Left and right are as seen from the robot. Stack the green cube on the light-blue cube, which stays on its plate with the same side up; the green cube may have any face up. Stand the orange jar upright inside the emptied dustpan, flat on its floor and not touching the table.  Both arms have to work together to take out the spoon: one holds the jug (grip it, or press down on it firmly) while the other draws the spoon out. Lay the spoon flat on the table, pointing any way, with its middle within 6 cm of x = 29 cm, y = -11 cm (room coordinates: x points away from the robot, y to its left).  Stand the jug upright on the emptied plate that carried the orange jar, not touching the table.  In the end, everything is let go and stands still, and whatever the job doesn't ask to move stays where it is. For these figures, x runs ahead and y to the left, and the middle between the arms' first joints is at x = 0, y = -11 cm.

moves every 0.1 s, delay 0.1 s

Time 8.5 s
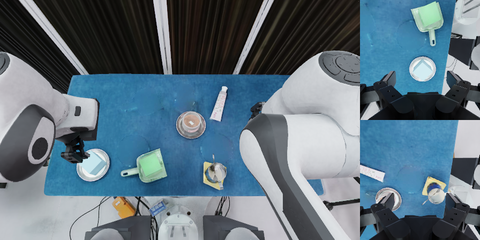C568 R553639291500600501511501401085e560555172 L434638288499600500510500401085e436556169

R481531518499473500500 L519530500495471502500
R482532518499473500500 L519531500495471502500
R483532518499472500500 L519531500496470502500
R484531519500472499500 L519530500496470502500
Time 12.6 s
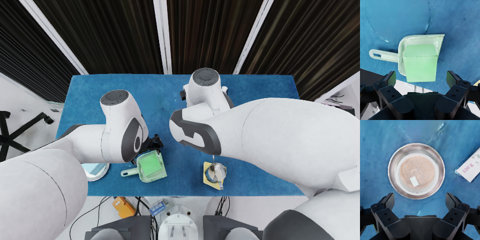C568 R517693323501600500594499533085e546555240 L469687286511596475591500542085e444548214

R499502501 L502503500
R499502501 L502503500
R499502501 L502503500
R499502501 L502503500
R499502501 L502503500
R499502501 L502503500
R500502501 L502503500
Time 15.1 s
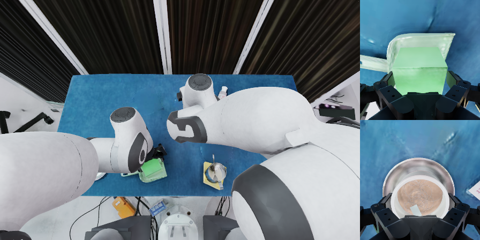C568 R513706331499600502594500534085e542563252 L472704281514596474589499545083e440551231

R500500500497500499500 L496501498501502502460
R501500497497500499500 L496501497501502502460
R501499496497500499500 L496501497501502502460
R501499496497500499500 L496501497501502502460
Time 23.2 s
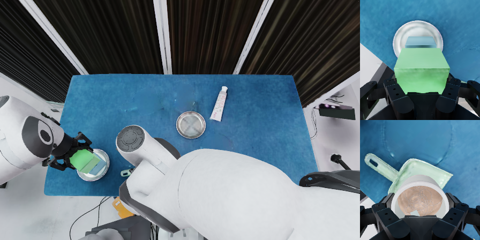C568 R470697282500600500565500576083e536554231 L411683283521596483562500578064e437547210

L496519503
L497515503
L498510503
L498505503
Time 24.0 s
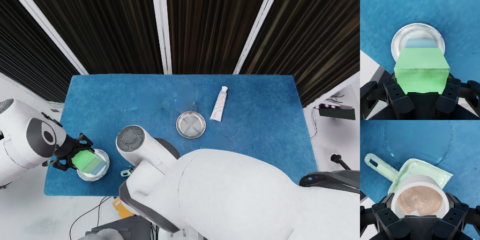C568 R470697282500600500565500576083e536554231 L411688284522596483562500578068e434547215

L500501499500499500514
hold
hold
hold
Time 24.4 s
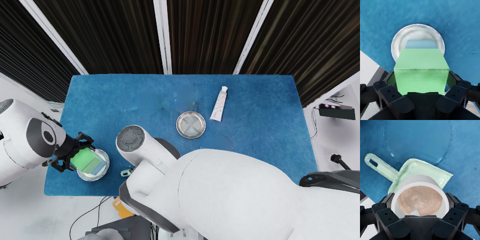C568 R470697282500600500565500576083e536554231 L410688284522596483562500578085e434547215

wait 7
L501490499
L501480499
L501466501
L502454502501501500500
L506453511504505498500
L510457520508510496500
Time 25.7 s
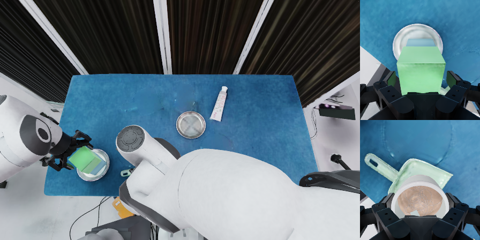C568 R470697282500600500565500576083e536554231 L410682285522596484562499579085e436547211

L515467528511515494500
L518476530512517493500
L516484523509514494500
L514488521508513494500
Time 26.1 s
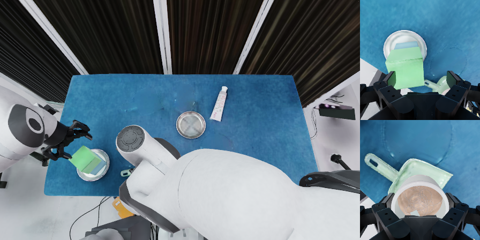C568 R470697282500600500565500576083e536554231 L412673293524597491570489571085e439547207

L512491520507512495500
L511492520507511495500
L510494520506510495500
L508495516505508496500
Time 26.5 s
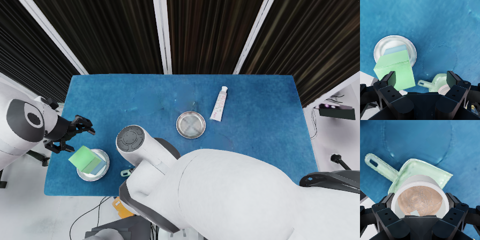C568 R470697282500600500565500576083e536554231 L415671297527596496576481563085e438547207

L507496515504507497500
L507496514504507497500
L508496514504507497500
L508495514504507497500
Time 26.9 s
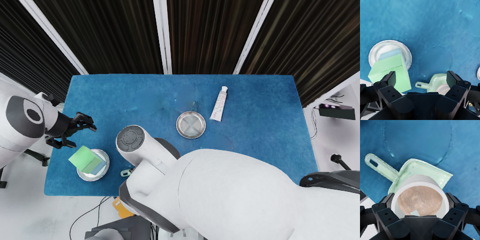C568 R470697282500600500565500576083e536554231 L415671300529596498578478558085e437547208

L507496514504506497500
L506496511503505498500
L505497508502504498500
L505497506501503499500
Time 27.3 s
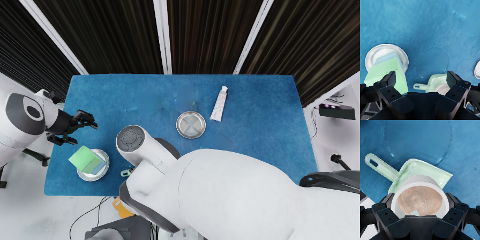C568 R470697282500600500565500576083e536554231 L416670303531595500580475554085e436547210

L505497505501503499500
L505497505501503499500
L505497505501503499500
L505497505501503499500
L504497505
L504497505
L504498504
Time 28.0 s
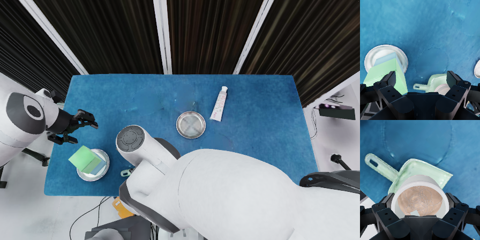C568 R470697282500600500565500576083e536554231 L417670303531595500581474553085e436547210

L503498503
L503498502
L503498502
L503498502
L503498502
L503498502
L503498502
L502499502
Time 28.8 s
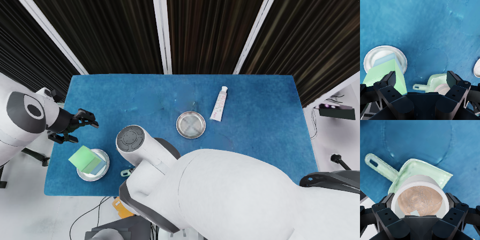C568 R470697282500600500565500576083e536554231 L417670304531595500581474552085e436547210

hold
hold
hold
hold
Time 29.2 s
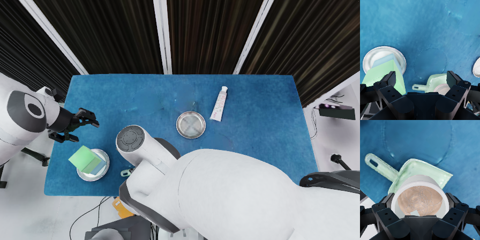C568 R470697282500600500565500576083e536554231 L417669305531595500581473552085e436547210

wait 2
R498508502
R496516503
R495522504
R493527503
R492529503
R491528502
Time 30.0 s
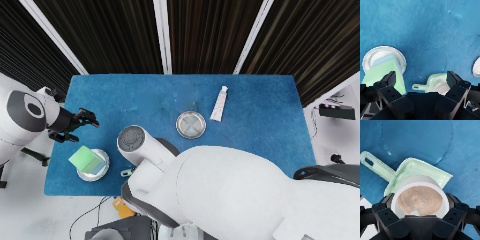C568 R471700283501600500563499577083e535555233 L418669304531595500581473552085e436547210

R491522501
R491516501500503501490
R492510501500503502490
R492507502501503502490
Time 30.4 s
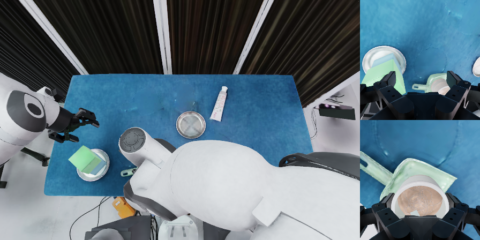C568 R471705283502600499563500578083e533557237 L418669304532595500581473552085e436547210

R493506501501503502514
R493506501501503502500
R494507501501503501500
R494507500501503501500
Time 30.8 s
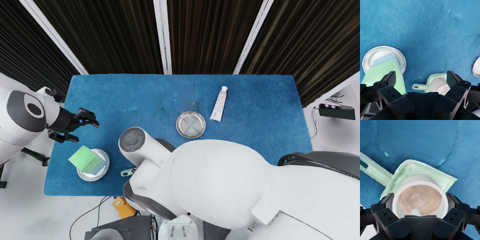C568 R471705283501600499563500578085e532557237 L418669304532595500581473552085e436547210

R494507500
R494507500
R494507500
R495507500
R495507500
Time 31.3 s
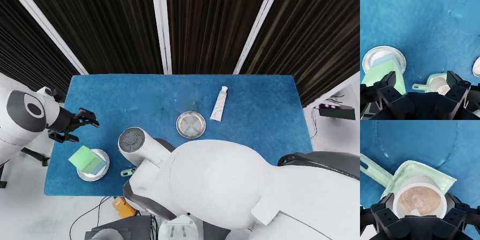C568 R470704283501600500563499578085e532557237 L418669304532595500581473552085e436547210

R495507499
R495507500
R495506500
R496496500
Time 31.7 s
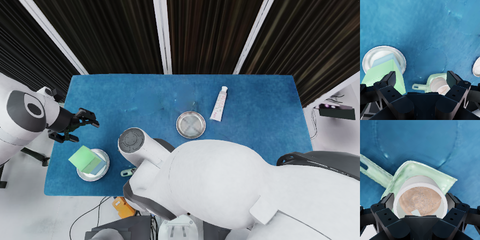C568 R470705283501600500564499577085e532557237 L418669304532595500581473552085e436547210

R496485500
R496472500
R498460498
R500452495496504500500
R502447494494506500500
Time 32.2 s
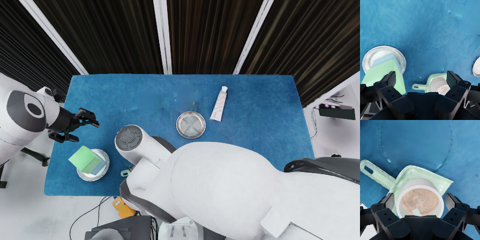C568 R468699285500600501565499576085e534555234 L418669304532595500581473552085e436547210

R512455499490511500500
R521465504486515501500
R532480511483518501500
R539491517482519501500
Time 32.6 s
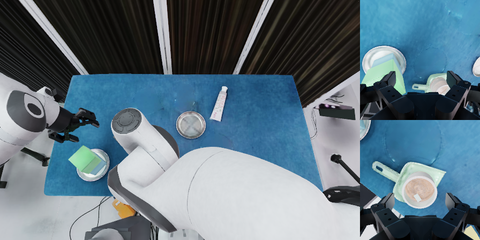C568 R471686286500600493574505568085e540552227 L418669304532595500581473552085e436547210

R530498513486514501500
R529500514486514501500 L508496499501501500500
R528501513484516501500 L517493498503503499500
R519502509487512501500 L517493498503503499500
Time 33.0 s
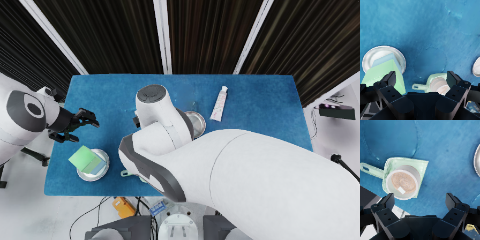C568 R482684292498598481584512553085e543551229 L418669304532595500581473551085e436547210

R521503513486513502500 L530494497503504500500
R521503514486513502500 L541497494504505500500
R519503512486513503500 L544500493504505501500
R521503514486513503500 L548501491504505501500
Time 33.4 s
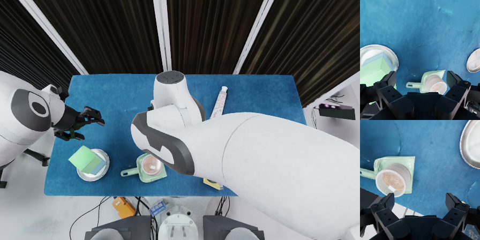C568 R491684296495596471591516539085e544552233 L425667305534594501582470548085e437547208

R522503515486514503500 L547502491505505502500
R521503515486514503500 L545502492506504502500
R521502515486514503500 L546503492506504502500
R521502514485515503500 L547503492506504502500
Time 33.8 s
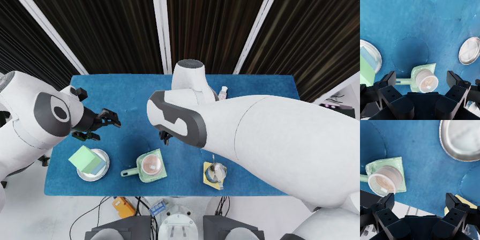C568 R499684301490592462595520524085e546554237 L440667304536593502585467542085e440547204

R520502513486515503500 L546503492506504502500
R519502511485515503500 L546504492506504502500
R519502508485516502500 L546504492507505502500
R518502506485516502500 L545504491507504502500
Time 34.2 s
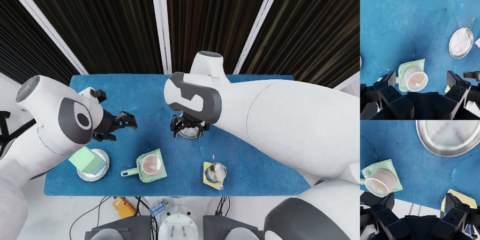C568 R508684305483587453597523508085e548556243 L454666303537593503586464535085e442547200

R518502503486516502500 L545504490507505502500
R518502501486517502500 L545504489508506501500
R517501499486517502500 L543504488508506501500
R517500496486517502500 L543504487509508501460
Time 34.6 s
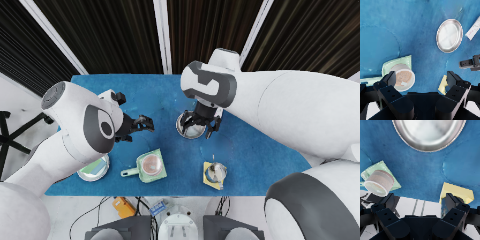C568 R516684306476581447597523491085e550558247 L469666302539592506588461527085e443548197

R518500494485517502500 L543504486510509501460
R517500492486517502500 L541504486510509501460
R517500489486517502500 L541504485511510501469
R517500486486517502500 L541504484511511501478
